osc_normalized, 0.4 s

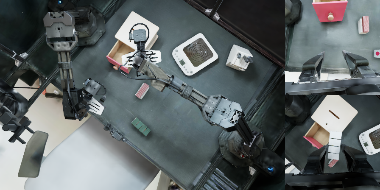R 9 125 175, 32 35 -88, 71 -71 -3, 39. L -222 185 81, 59 8 -80, 10 -99 -2, 56. Camera -243 -85 1218, 12 9 -99, 61 -79 0

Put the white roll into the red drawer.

[-0.108, 0.182, 0.013, -0.088, -0.318, 0.604, 0.24, 0.000, 0.000, 0.000, 0.000, 0.000, 0.000, -0.79]
